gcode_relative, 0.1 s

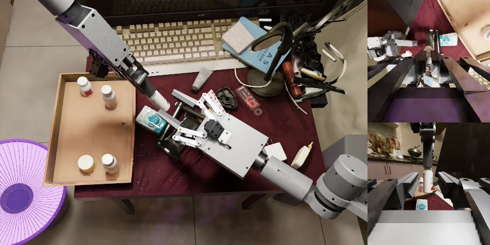R 480 53 178, 62 78 -8, 77 -60 21, 39. L 514 107 198, -17 -48 -86, 63 62 -47, 8. Camera 193 61 756, 40 -5 -92, -5 -100 4

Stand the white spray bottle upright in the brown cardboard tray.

T1 G91 G1 X0.0 Y0.0 Z0.0 A0.0 B0.0 C0.0 S39.7
T2 G91 G1 X0.0 Y0.0 Z0.0 A0.0 B0.0 C0.0 S3.8
